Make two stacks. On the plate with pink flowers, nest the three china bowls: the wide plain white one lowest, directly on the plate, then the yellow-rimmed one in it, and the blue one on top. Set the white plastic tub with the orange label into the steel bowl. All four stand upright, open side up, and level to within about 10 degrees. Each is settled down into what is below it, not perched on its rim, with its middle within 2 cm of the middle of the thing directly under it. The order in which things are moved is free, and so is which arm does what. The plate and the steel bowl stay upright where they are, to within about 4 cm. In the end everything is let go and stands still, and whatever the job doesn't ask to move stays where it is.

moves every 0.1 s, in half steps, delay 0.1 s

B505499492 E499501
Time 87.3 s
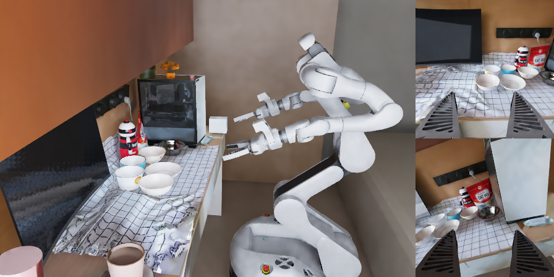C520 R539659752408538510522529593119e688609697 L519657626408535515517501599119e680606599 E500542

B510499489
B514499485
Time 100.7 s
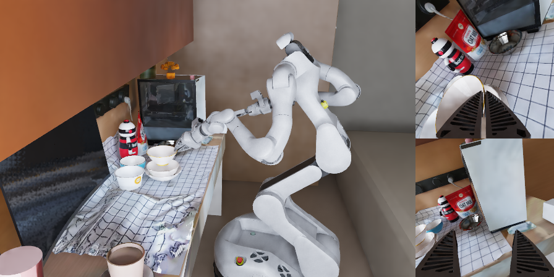C520 R531659771411538526538529588119e668609691 L459682695440560553580552531005e553633581 E500542

hold
hold
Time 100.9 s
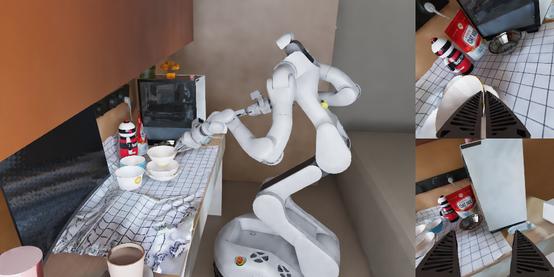C520 R531659771411538526538529588119e668609691 L459681695440560553580552531005e554633581 E500542

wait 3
L502528499
L501556497
L505572496
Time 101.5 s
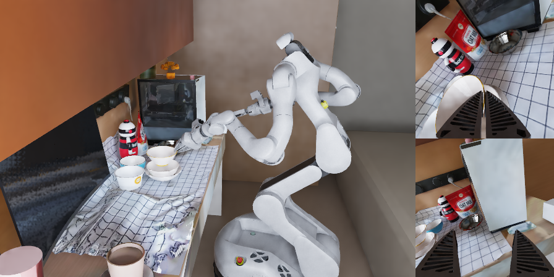C520 R531659771411538526538529588119e668609691 L459684695440559553579553531005e555634581 E500542

L504566499
L502546499
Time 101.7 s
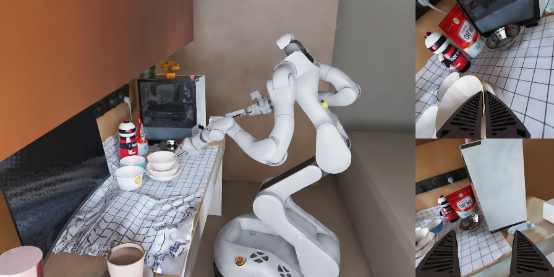C520 R531659771411538526538529588119e668609691 L459691694440560553579553531005e557635581 E500542

L502530499
L497514497500500500520
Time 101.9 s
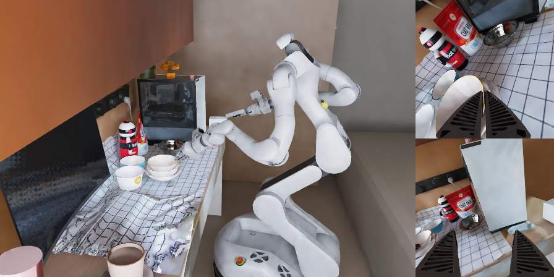C520 R531659771411538526538529588119e668609691 L459695694440560553579552531005e558635581 E500542

L495504497500500500520
L497492499499500498515
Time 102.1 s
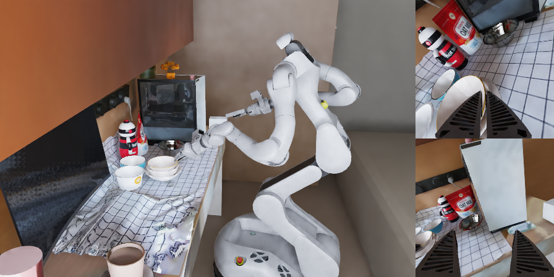C520 R531659771411538526538529588119e668609691 L459695694440560553579553531015e558635581 E500542

L504486499
L511464507499500498507
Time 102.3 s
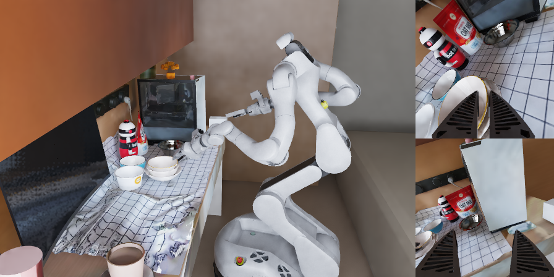C520 R531659771411538526538529588119e668609691 L458694694440560553579553531023e557635581 E500542

L519450513499500498507
L477458520503494495500
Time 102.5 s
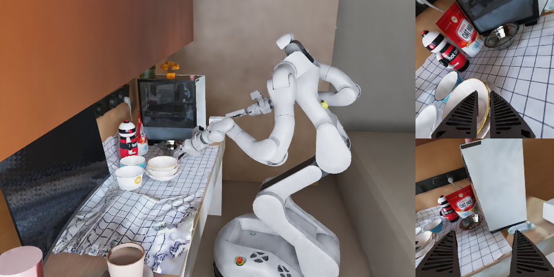C520 R531659771411538526538529588119e668609691 L460690695440560553579552531027e556635582 E500542

L433472527507486489500
L394474535514476478500
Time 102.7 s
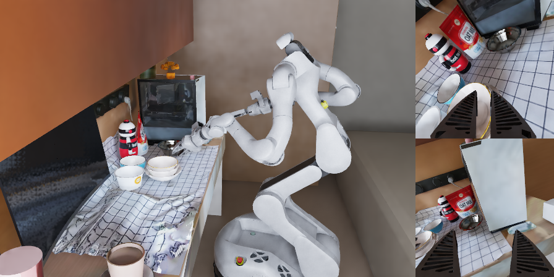C520 R531659771411538526538529588119e668609691 L457687697440561552580550533029e552636585 E500542

L375474544518468471500
L364478547520466470500
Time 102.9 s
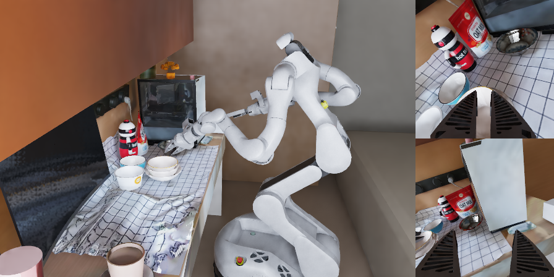C520 R531659771411538526538529588119e668609691 L446686700440564549580541543029e544639594 E500542

L368484553520468472500
L396498547516476478500
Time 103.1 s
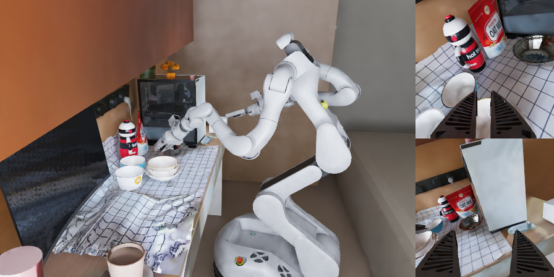C520 R531659771411538526538529588119e668609691 L432685703441567546578530555029e534640606 E500542

L418508540512484485500
L460508524506492492500
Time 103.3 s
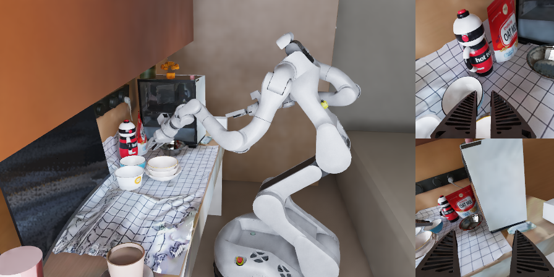C520 R531659771411538526538529588119e668609691 L421685707442569544574523563029e527638615 E500542

L491498516
L503500508
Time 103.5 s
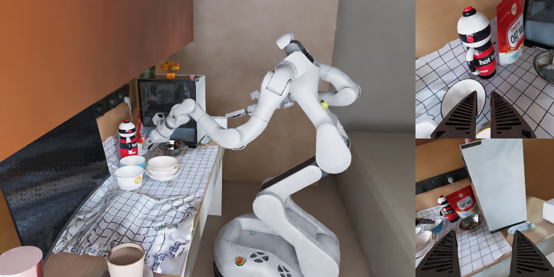C520 R531659771411538526538529588119e668609691 L418685709442569544573520565029e525637618 E500542

L503504503
L505504503
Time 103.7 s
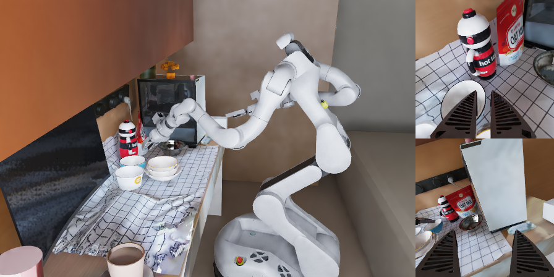C520 R531659771411538526538529588119e668609691 L418685709442569544573520565029e525637619 E500542

L506504504
L506504504
hold
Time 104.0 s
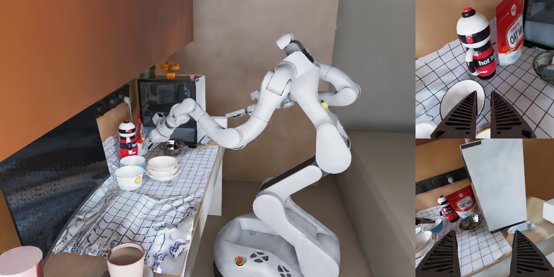C520 R531659771411538526538529588119e668609691 L418685709442569544573520565029e524637619 E500542

hold
hold
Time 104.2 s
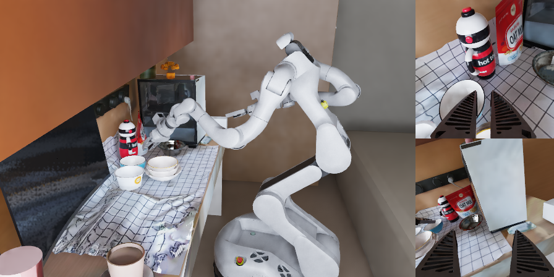C520 R531659771411538526538529588119e668609691 L418686709443569544574520565029e524637619 E500542

L490522508
L477542514
L475550515
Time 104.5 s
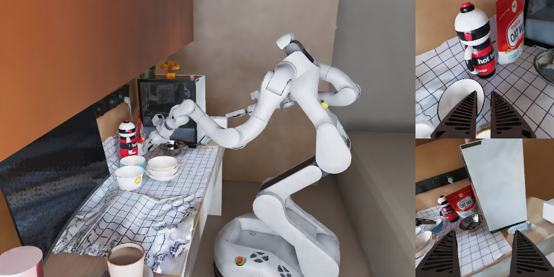C520 R531659771411538526538529588119e668609691 L417689710443570544574520565029e524637620 E500542

L479552511
L487542506
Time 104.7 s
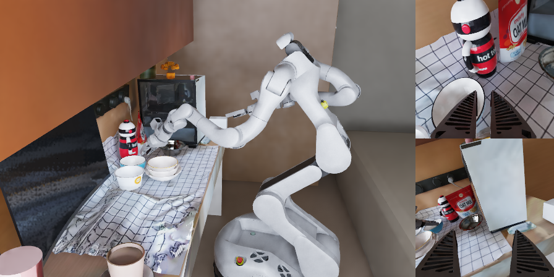C520 R531659771411538526538529588119e668609691 L414694711443570544574520565029e524638621 E500542

L494530502
L498516501502502499471
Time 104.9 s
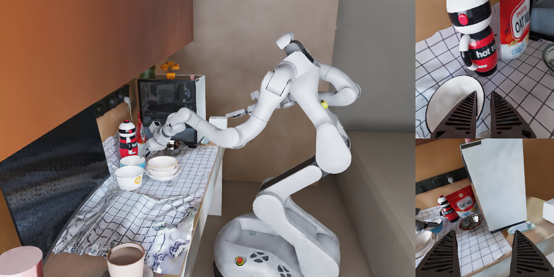C520 R531659771411538526538529588119e668609691 L413698711443569544574520565029e524638622 E500542

L502508499502502499471
L499502498500500500491
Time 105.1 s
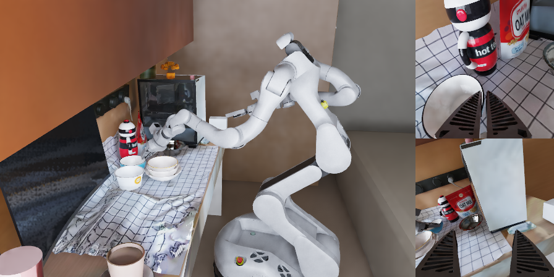C520 R531659771411538526538529588119e668609691 L413700711443569544574519565008e524638622 E500542

hold
hold
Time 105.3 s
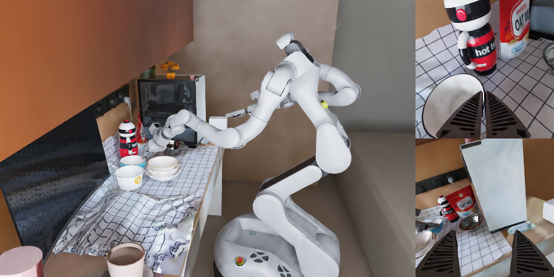C520 R531659771411538526538529588119e668609691 L413700711443569545574519564005e524638622 E500542

hold
L501468497500502500496
L501434497
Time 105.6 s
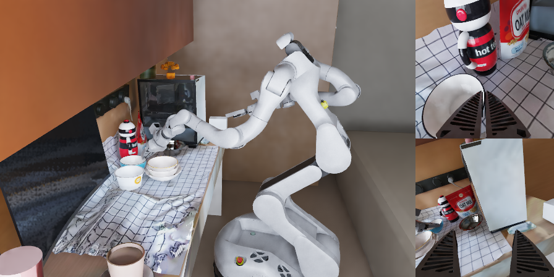C520 R531659771411538526538529588119e668609691 L414699711444570545574519564005e524638622 E500542

L504388492501518502496
L512364485501532504496
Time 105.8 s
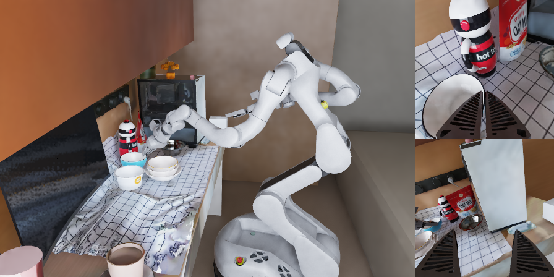C520 R531659771411538526538529588119e668609691 L415692711446570547577518562005e522635619 E500542

L537386460499538504496
L571420449497540505496
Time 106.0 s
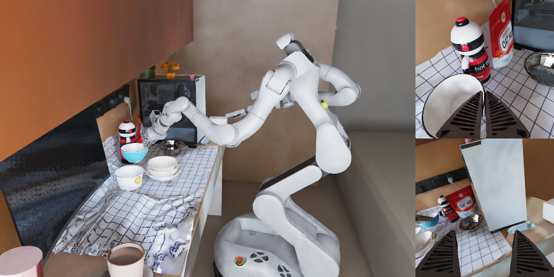C520 R531659771411538526538529588119e668609691 L418679710452569554584517552005e519630612 E500542

L599462437497544505496
L617492433499546503496
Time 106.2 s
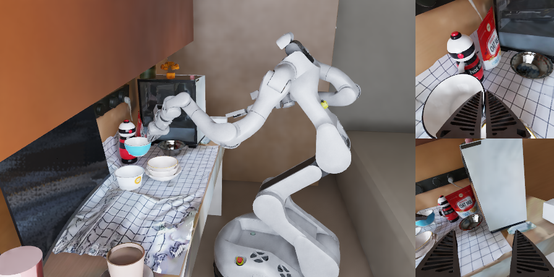C520 R531659771411538526538529588119e668609691 L427672705460569561590518539005e521625601 E500542

L627514432496546501496
L630520433496544501496
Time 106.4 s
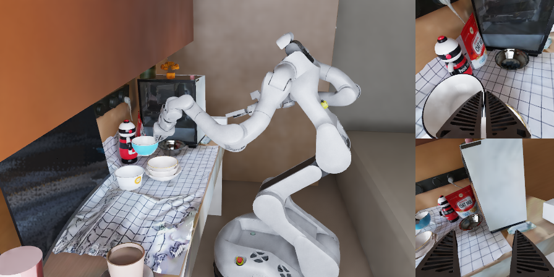C520 R531659771411538526538529588119e668609691 L438670699470568567595519524005e527622589 E500542

L611534448497534499496
L590546461497524499496
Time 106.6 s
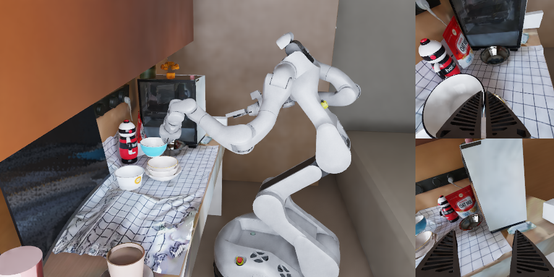C520 R531659771411538526538529588119e668609691 L450672693479568570597520510005e534620581 E500542

L552530480499512498496
L524512496e506486487
